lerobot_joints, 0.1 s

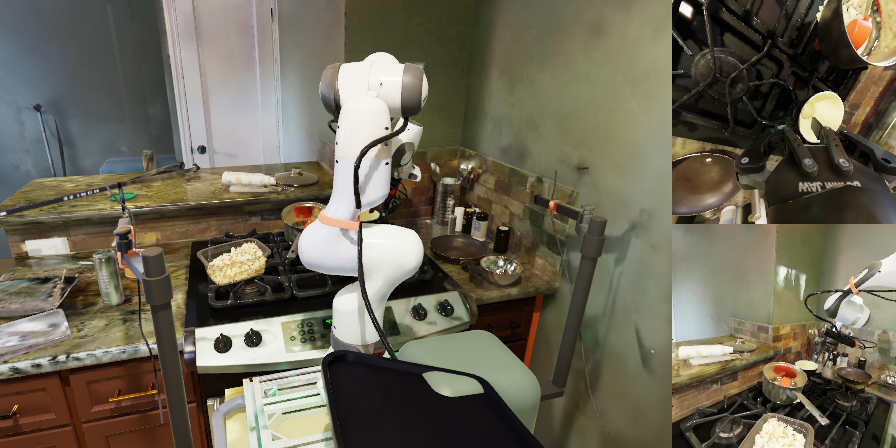R joints -23 4 -6 -126 28 138 12, 534 -236 143, 29 18 -94, 83 45 34, 40. Camera -775 261 653, 90 -24 -37, -26 -97 0
{"j1.pos": -23.4, "j2.pos": 4.4, "j3.pos": -5.5, "j4.pos": -125.9, "j5.pos": 27.7, "j6.pos": 138.0, "j7.pos": 12.4, "grip.pos": 45}

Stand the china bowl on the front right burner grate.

{"j1.pos": -23.2, "j2.pos": 7.2, "j3.pos": -5.0, "j4.pos": -125.0, "j5.pos": 29.2, "j6.pos": 140.4, "j7.pos": 10.1, "grip.pos": 45}
